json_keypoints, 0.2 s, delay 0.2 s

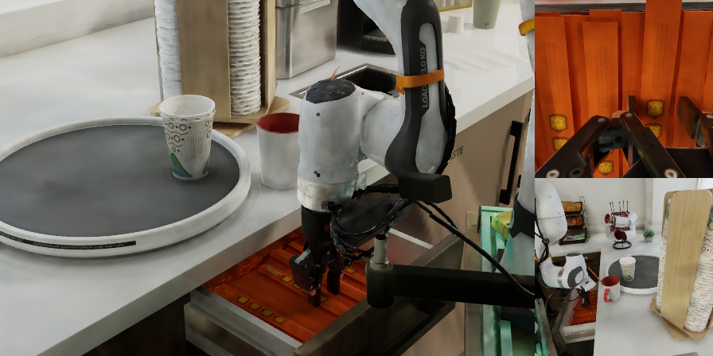R 322 25 -112, 0 1 -100, 51 86 0, 44. Camera 177 1014 613, 21 -86 -46, -97 -23 0
{"arm": {"points": [321.9, 24.5, 8.1, 305.3, -2.0, -112.1, 337.9, 52.7, -111.8]}}

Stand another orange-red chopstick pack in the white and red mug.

{"arm": {"points": [328.1, 26.7, -3.2, 311.4, -0.7, -123.1, 343.9, 54.1, -123.2]}}
